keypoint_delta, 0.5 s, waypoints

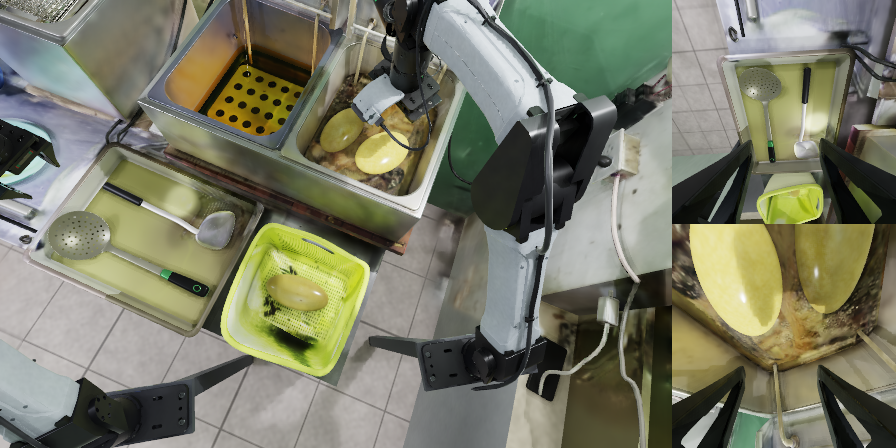R 163 516 421, 15 97 19, -62 -6 78, 76. L -494 556 258, -3 100 0, 42 1 91, 68. Camera 801, 7 95 31, 100 -7 0

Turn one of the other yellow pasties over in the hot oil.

R499570509479503516495498491 L500500500502500504498500496
